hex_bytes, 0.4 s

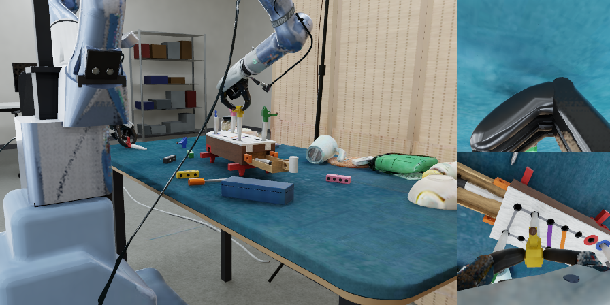R 33 82 1121, 15 97 20, -80 0 60, 19, tips -5 98 112, -22 112 142, -25 79 89, -39 79 74, -58 82 68. L -399 259 1559, 49 82 -30, 52 0 85, 19, tips 2 98 118, 24 114 143, 24 77 86, 39 75 74, 56 75 66. Camera 266, 0 18 98, 100 0 0

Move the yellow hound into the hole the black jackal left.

6D67FD6A7855801964FFF800800800800800800800800800800800800800800800800800800800800800FFF800800800800800800800800800800800800800800800
